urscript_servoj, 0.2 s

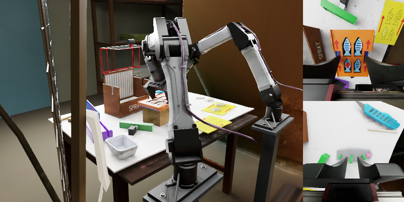R joints 3 121 93 -27 -6 -8, 510 -267 63, 56 13 -82, 23 -97 0, 35. L joints -34 118 101 -54 24 48, 353 21 106, 3 -50 -86, -100 -7 0, 86. Camera -345 777 427, 68 -67 -31, -71 -71 -1
servoj([0.0587, 2.1178, 1.6288, -0.4754, -0.0966, -0.1394]) # right
rq_move(153) # right
servoj([-0.5890, 2.0604, 1.7707, -0.9411, 0.4107, 0.8426]) # left
rq_move(2) # left

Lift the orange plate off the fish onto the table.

servoj([0.0652, 2.1171, 1.6285, -0.4751, -0.0891, -0.1331]) # right
rq_move(155) # right
servoj([-0.5908, 2.0618, 1.7780, -0.9476, 0.4056, 0.8423]) # left
rq_move(0) # left
